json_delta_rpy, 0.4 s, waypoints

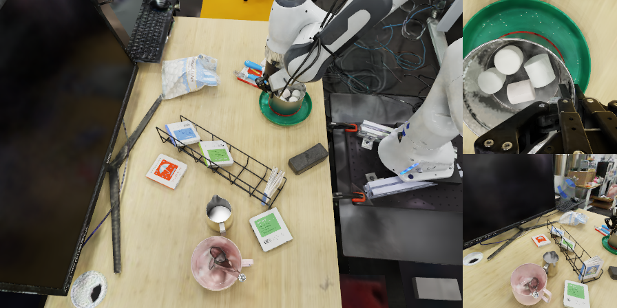R 410 -166 85, 0 -2 -100, 93 37 -1, 8. Camera 497 466 854, 3 -46 -89, -100 -8 0

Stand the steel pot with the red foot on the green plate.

{"arm": {"position": {"x": 1.8, "y": 2.2, "z": -6.0}, "rotation": {"roll": 1.0, "pitch": -0.3, "yaw": 0.6}, "grip": 0.39}}
